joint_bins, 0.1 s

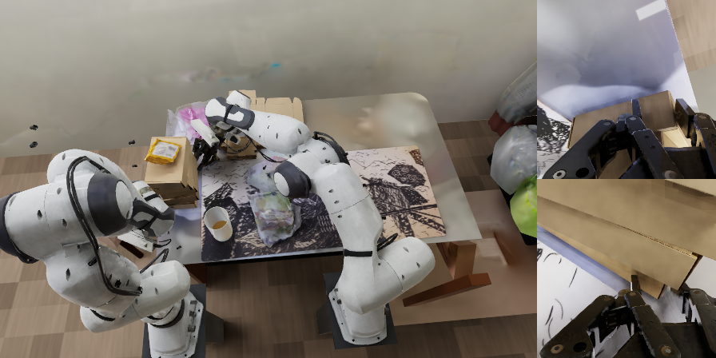R joints 24 68 12 -58 43 112 59, 540 241 26, -46 63 -63, 81 59 1, 35. L joints 17 2 -9 -162 -122 160 151, 356 351 35, 47 -22 -86, 42 91 0, 39. Camera -137 -19 1165, 46 -2 -89, -8 -100 -2

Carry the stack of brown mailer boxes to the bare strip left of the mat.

128 129 128 129 128 128 128 79 128 130 128 129 126 128 131 92
